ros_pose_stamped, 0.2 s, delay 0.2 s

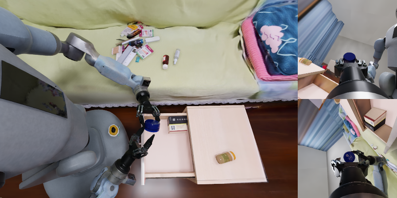R 317 -95 516, 83 47 29, -12 66 -74, 94. L 330 -86 520, -12 -92 36, -89 26 37, 64. Camera 276 -199 1082, 14 38 -91, 93 -37 -1
right_pose: {position: {x: 0.3165, y: -0.0952, z: 0.5159}, orientation: {x: -0.385, y: 0.454, z: -0.148, w: 0.790}}
right_gripper: {position: 0.0938}
left_pose: {position: {x: 0.3301, y: -0.0860, z: 0.5200}, orientation: {x: 0.451, y: -0.339, z: 0.406, w: 0.719}}
left_gripper: {position: 0.0645}

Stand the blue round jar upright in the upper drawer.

right_pose: {position: {x: 0.3228, y: -0.0897, z: 0.5189}, orientation: {x: -0.386, y: 0.451, z: -0.147, w: 0.791}}
right_gripper: {position: 0.0536}
left_pose: {position: {x: 0.3254, y: -0.0893, z: 0.5195}, orientation: {x: 0.450, y: -0.339, z: 0.404, w: 0.721}}
left_gripper: {position: 0.0230}
